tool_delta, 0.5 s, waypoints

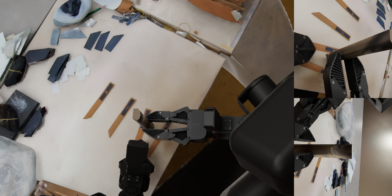R 3 1114 167, -96 28 6, 8 4 100, 24. L -18 1170 115, 9 77 64, 99 -1 -13, 0. Camera 1205, 0 98 21, 100 0 0

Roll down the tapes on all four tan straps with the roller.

R510490511502501501476 L501488502502501499500
